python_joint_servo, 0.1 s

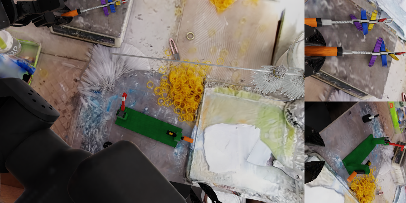R joints 35 -52 17 -94 -5 -25 36, 149 -191 111, 18 79 -58, 98 -22 1, 29. L joints -15 93 -74 -84 57 -11 -6, 305 592 155, 53 -6 -85, -50 -83 -26, 20. Camera 144 18 1229, 12 11 -99, 67 -74 0
right.servo_j([0.619, -0.912, 0.301, -1.634, -0.085, -0.440, 0.628])
right.gripper.move(0.029)
left.servo_j([-0.264, 1.615, -1.297, -1.469, 1.002, -0.200, -0.097])
left.gripper.move(0.020)

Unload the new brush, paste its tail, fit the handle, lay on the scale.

right.gripper.move(0.030)
left.servo_j([-0.265, 1.618, -1.297, -1.470, 1.003, -0.200, -0.099])
left.gripper.move(0.030)
